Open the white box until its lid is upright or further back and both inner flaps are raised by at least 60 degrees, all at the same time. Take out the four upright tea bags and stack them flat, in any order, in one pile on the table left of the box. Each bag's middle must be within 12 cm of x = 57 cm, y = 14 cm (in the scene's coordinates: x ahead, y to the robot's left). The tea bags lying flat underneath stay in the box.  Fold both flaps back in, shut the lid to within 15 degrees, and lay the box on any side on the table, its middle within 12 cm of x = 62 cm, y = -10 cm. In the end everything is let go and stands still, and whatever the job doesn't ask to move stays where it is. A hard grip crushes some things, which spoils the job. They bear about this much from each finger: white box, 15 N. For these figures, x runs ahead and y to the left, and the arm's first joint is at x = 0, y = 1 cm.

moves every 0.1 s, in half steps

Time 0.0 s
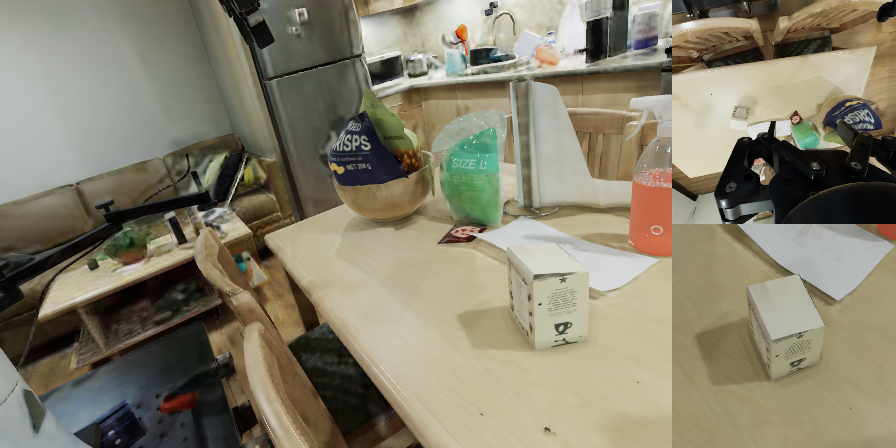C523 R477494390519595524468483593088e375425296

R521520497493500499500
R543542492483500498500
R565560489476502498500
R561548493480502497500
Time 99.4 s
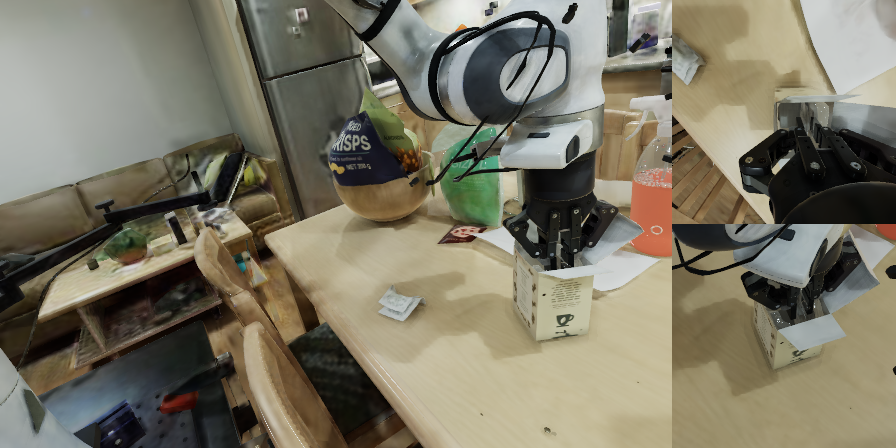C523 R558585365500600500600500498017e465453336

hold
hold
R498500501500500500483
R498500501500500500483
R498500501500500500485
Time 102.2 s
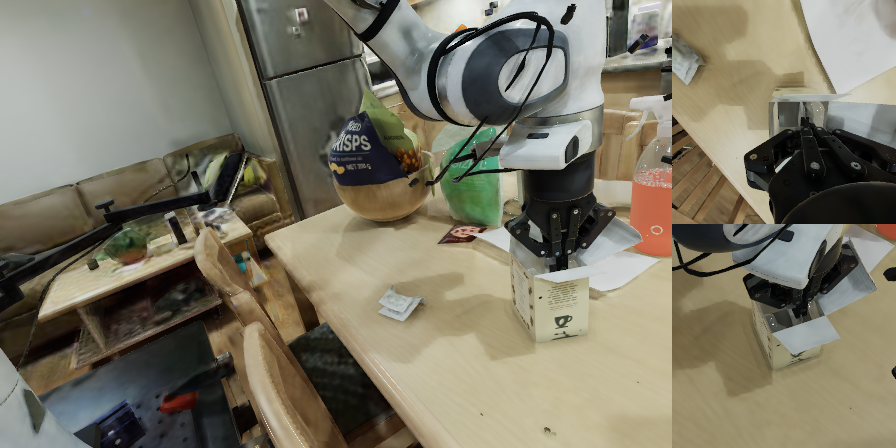C523 R557585365500600500600500498002e464452336

R487446498
R486420499
R481398499
R476386498
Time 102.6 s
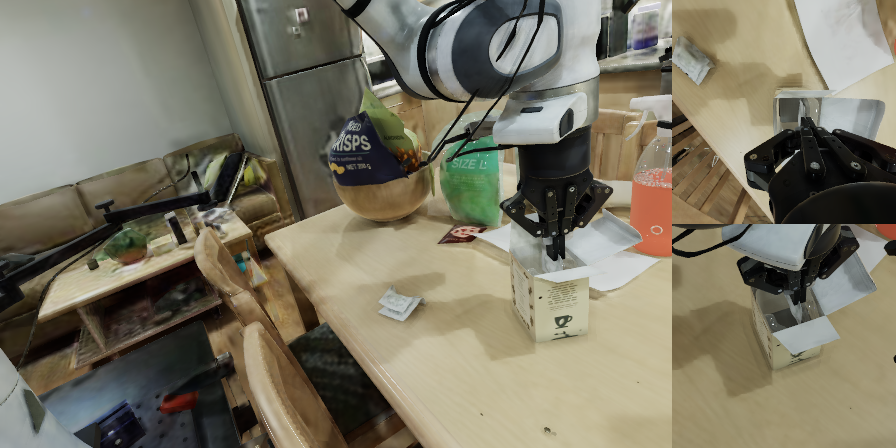C523 R557576366502600502600498498002e460447334

R468382495495498507497
R462384494494496510497
R448412502488486520497
R437440506483476528497
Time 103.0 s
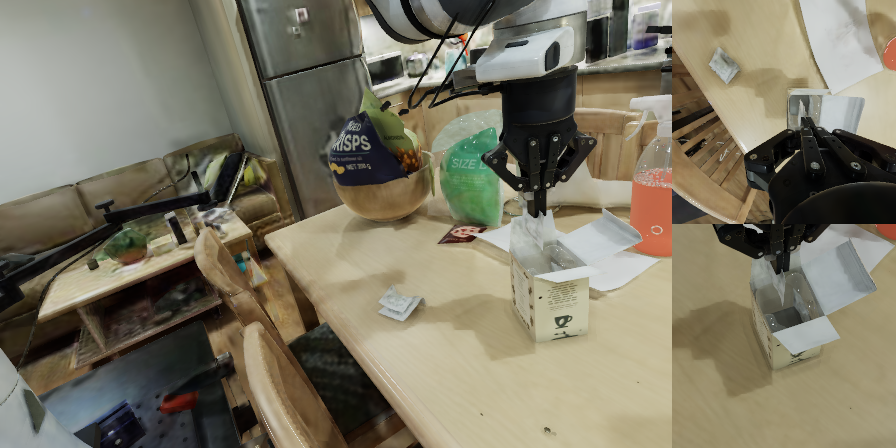C523 R550560368496600502600504502002e454440332

R433470515480470534497
R440490520478466535497
R446508526477466536497
R452522529477464536497
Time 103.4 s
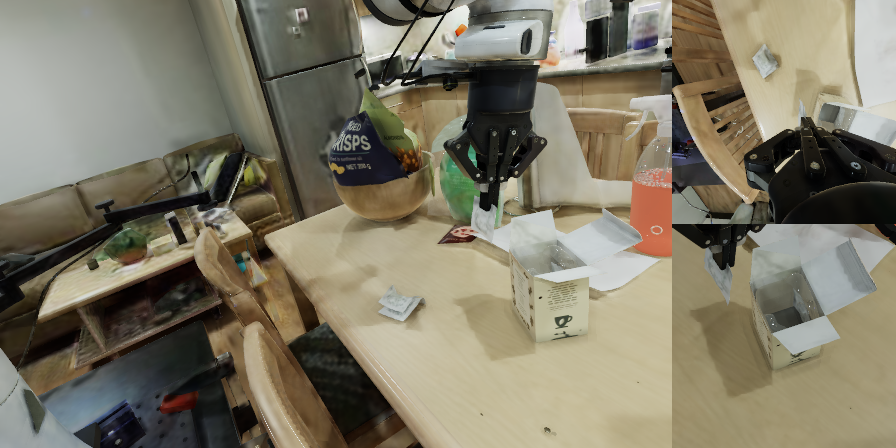C523 R536558372478597493596523518002e453440334

R456538532477466536497
R460548534476466534498
R481542522480474525497
R481542524480474525497
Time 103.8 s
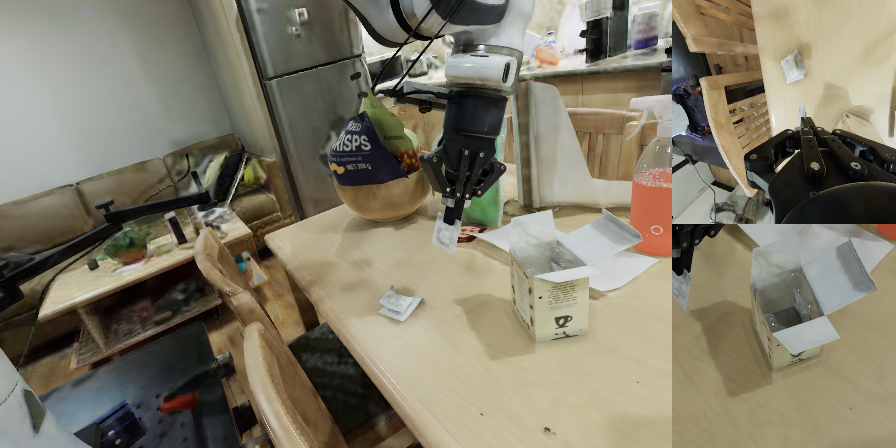C523 R526564378464592483587540530002e457447340

R477542524481472527497
R485532518482478521497
R481536522481476522497
R475540525480472525497
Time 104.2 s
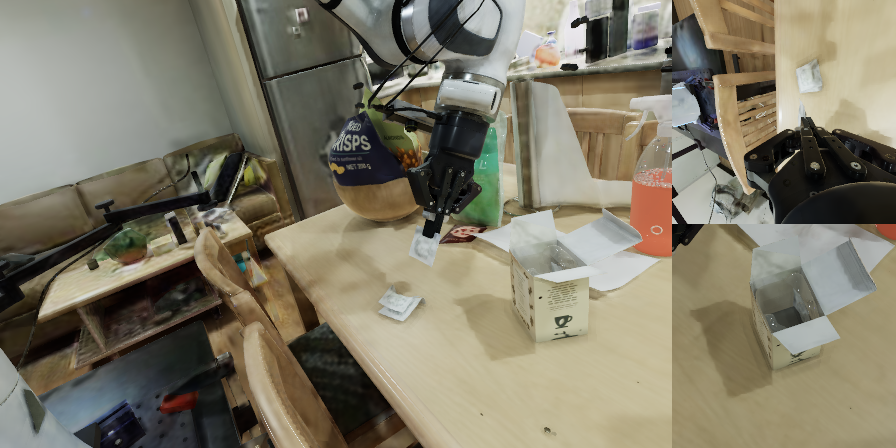C523 R518570383455585474576552538002e460454345

R486532520480476521498
R481538524481474522497
R476542527480472525497
R486534520481476520497
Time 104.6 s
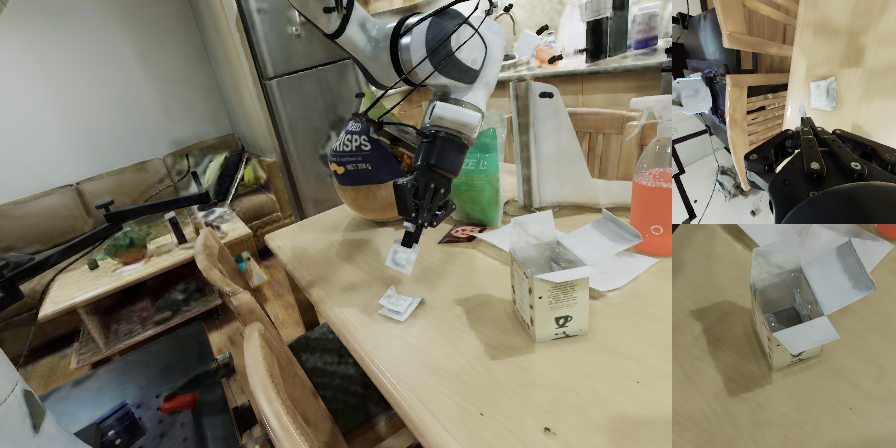C523 R510575388448577464563564544002e463463351

R488542520480478518497
R491544517482478517498
R498536513483482514498
R507536505484486509497
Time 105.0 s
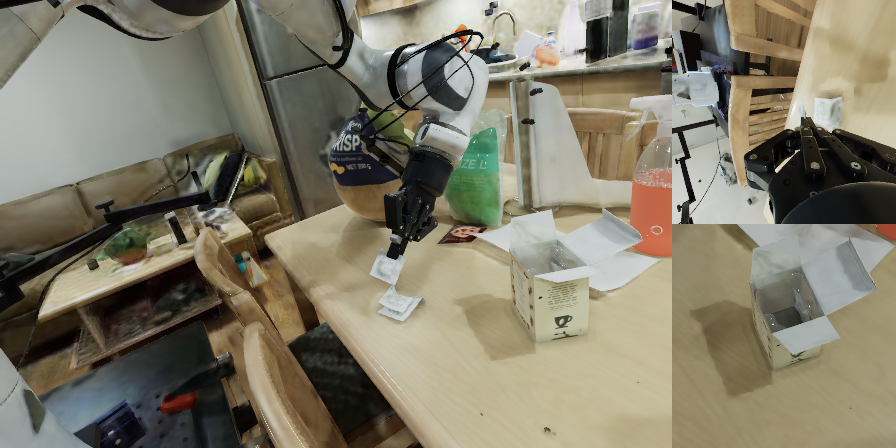C523 R504581392444570455552571547002e464474357

R516536500487490505497
R522534494489492501498
R523530492490494499497
R525526491489496497497
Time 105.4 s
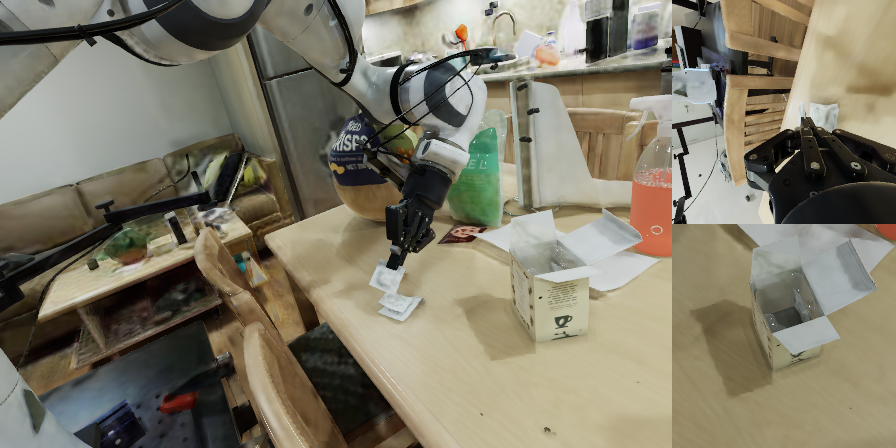C523 R504587393443568453549573548002e465480359

R525516491489496497498
R525514491489496497498
R522514490489496497497
R521516488489496497498
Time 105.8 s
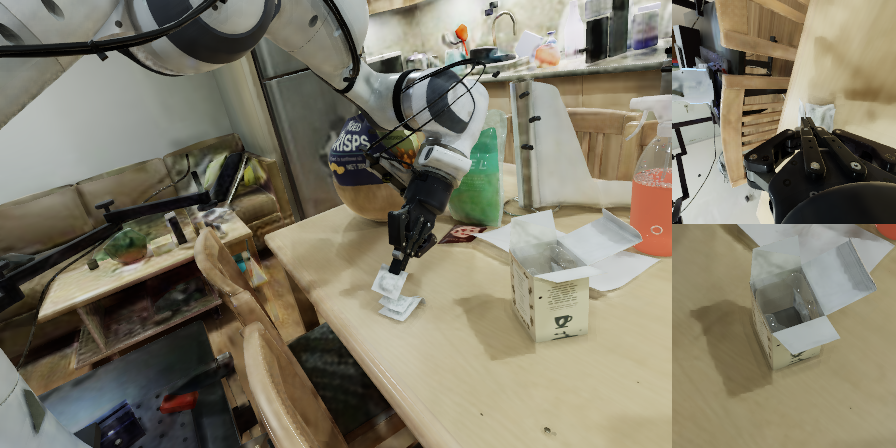C523 R504589393443568453549573548002e466483359

R521518488491496496497
R521514488491496496497
R521510488490498494497
R522506490490498494497
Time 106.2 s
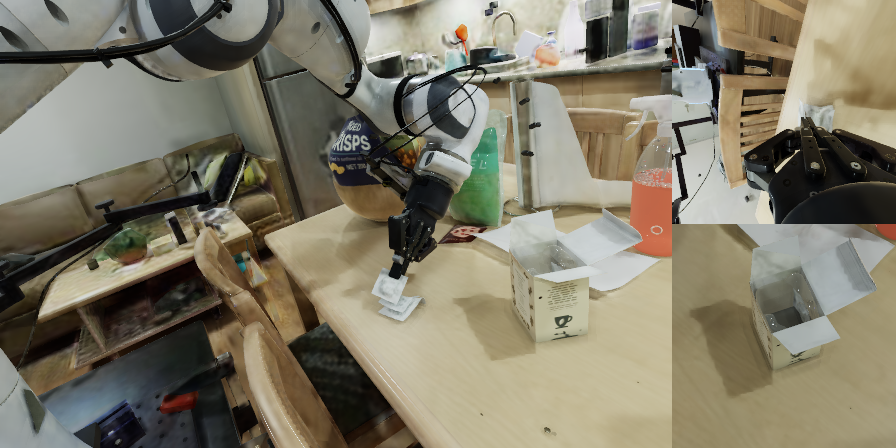C523 R504591393443567453548574547002e466484359

R522504490490498494498
R522504490490498494497
R522504490490498494498
R522504490490498494498
R518502492491498496497
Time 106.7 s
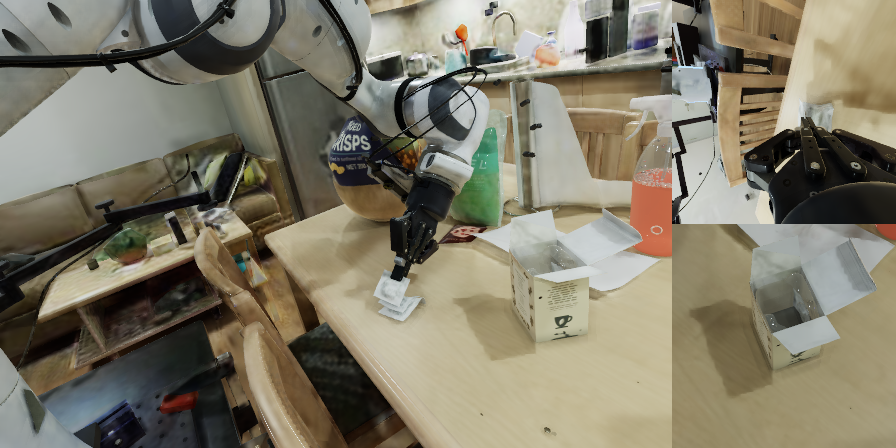C523 R504592392444567452548574547002e466485359

R518496495493498495498
R518494495493498495497
R516492496493500495498
R516494496493500495498
R516494496493500495498
R516494496493500495498
R516494496493500495498
R516494496493500495498
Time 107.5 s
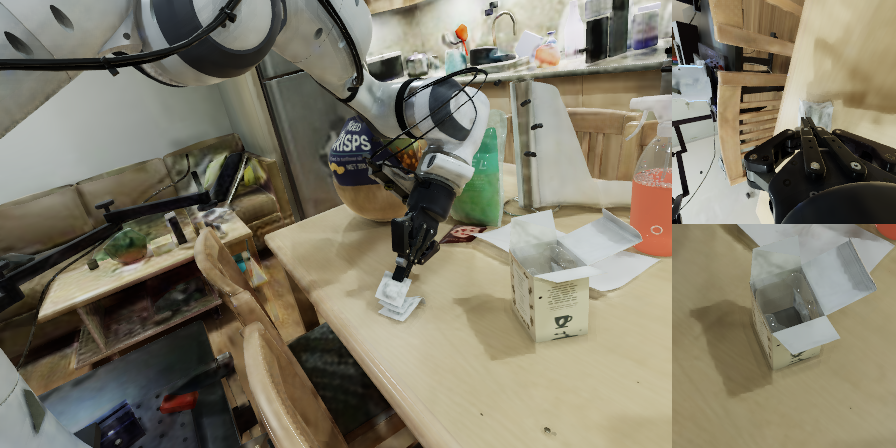C523 R505592392444567451548574547002e466486360

R512494498494500497497
R509498500
R505500502
hold
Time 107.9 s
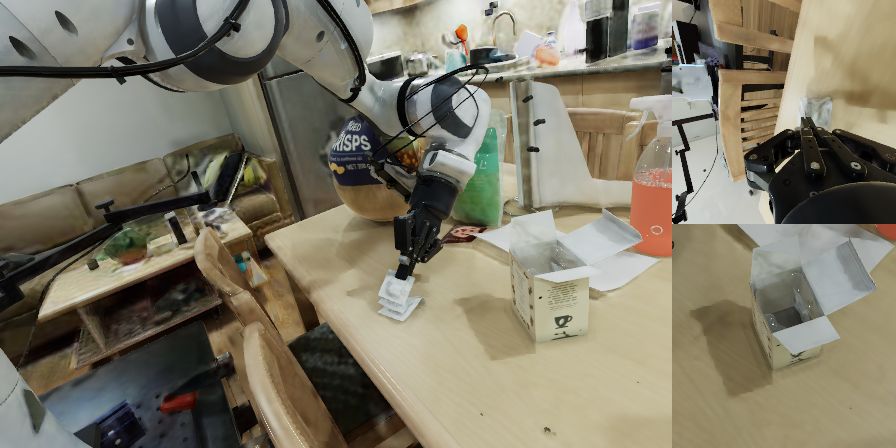C523 R506591392445567450549575545002e466487360

hold
hold
hold
hold
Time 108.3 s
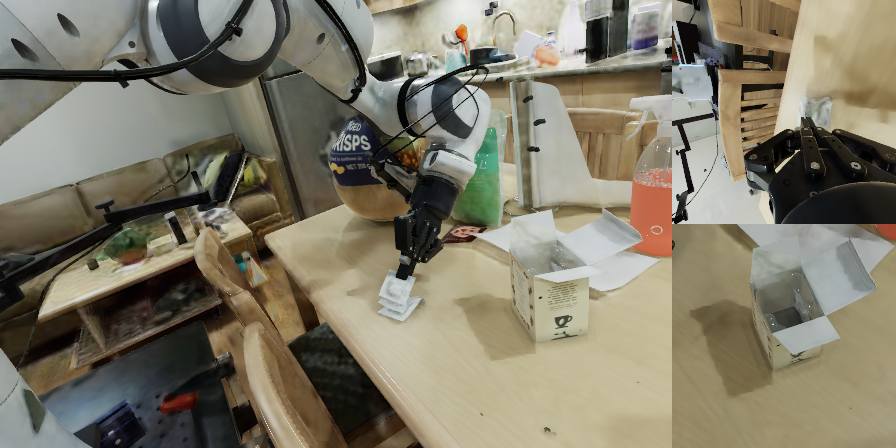C523 R507591392445567450549575545002e466488360

hold
hold
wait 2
R499500498500500500514
R499500498500500500513
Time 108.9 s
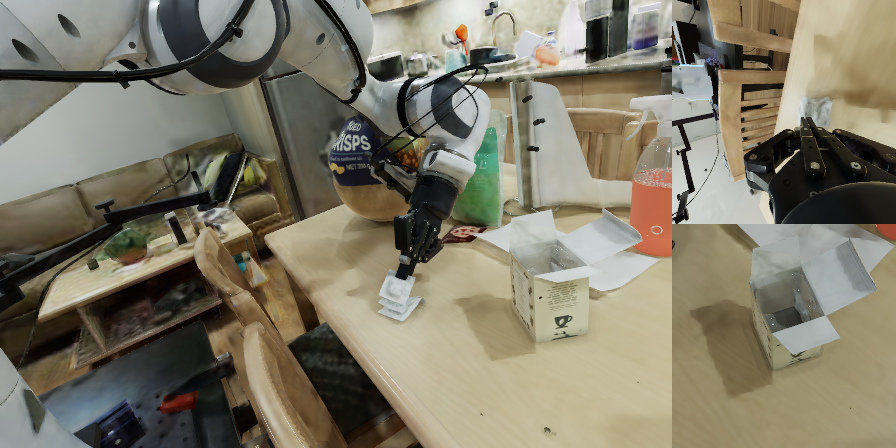C523 R507591392445566450549575545008e466488360

R499500498500500500512
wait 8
R501504502
R504508503502500499500
R505512504
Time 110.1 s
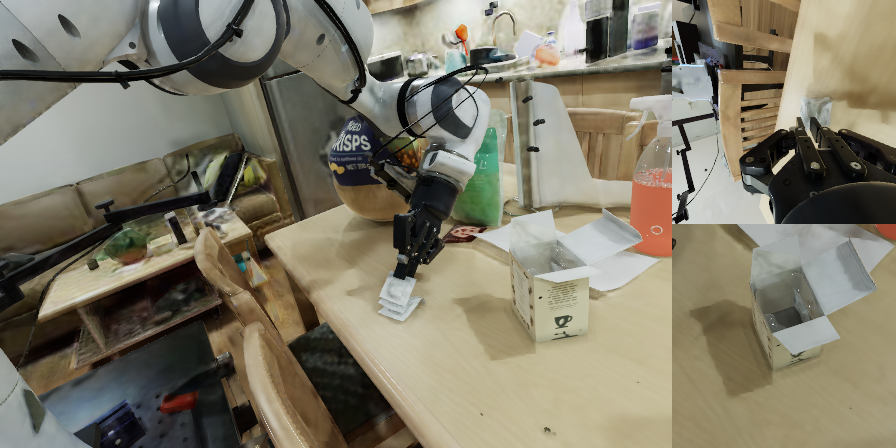C523 R506591392445566449549575545016e466488360

R508516507
R513518511504500495500
R518518515506500494500
R523514521508500491500
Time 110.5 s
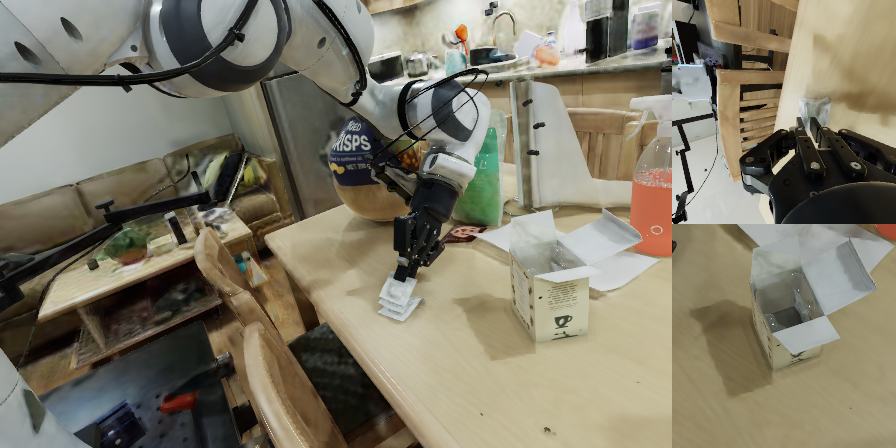C523 R507593392445567450549575545016e466489360

R529512527510500490500
R532506528511500487500
R533500530511500487500
R531466526514500485500
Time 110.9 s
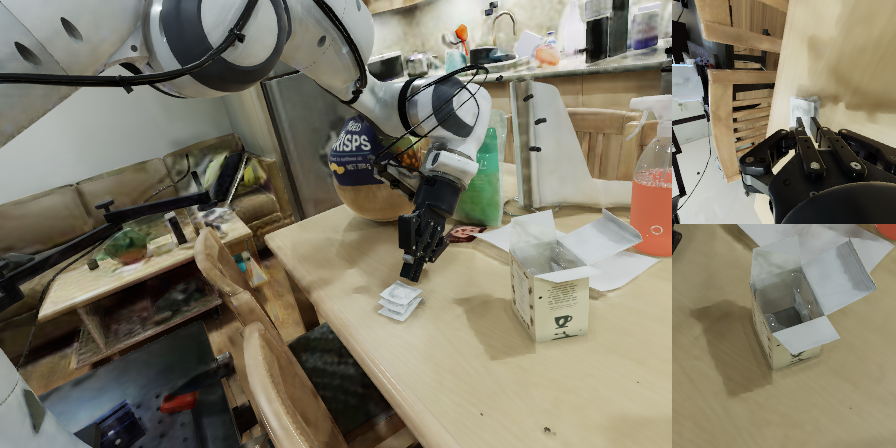C523 R509593394447570452552571547016e466489360

R529430523517502481500
R534404499518512474487
R537388472517522470487
R538394444516532468490
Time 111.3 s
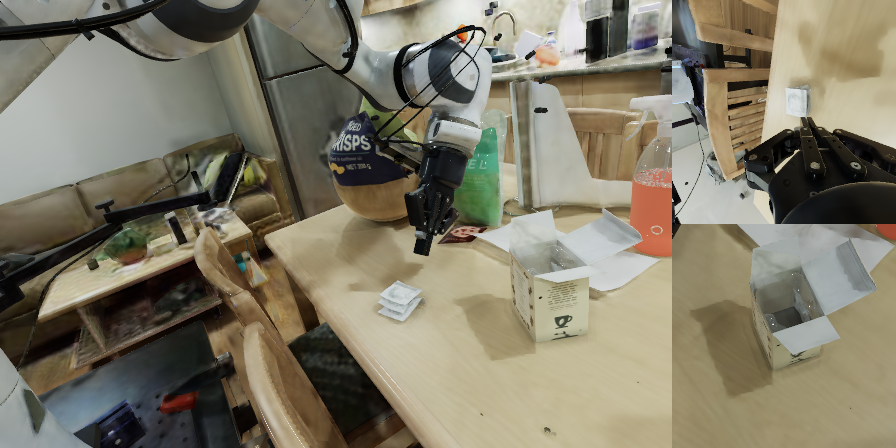C523 R518582396456580459563560549003e465476357

R534406426516540468500
R528418420517544470500
R524426420517546470500
R522432425517546470500
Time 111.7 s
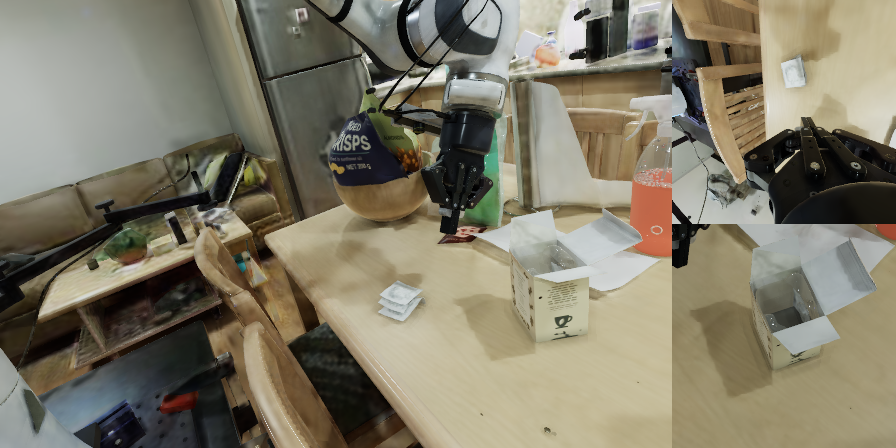C523 R528570384464589471581545538002e461457347

R523434430518546467497
R532444438520544466497
R540452445520544466498
R526468465516532475500
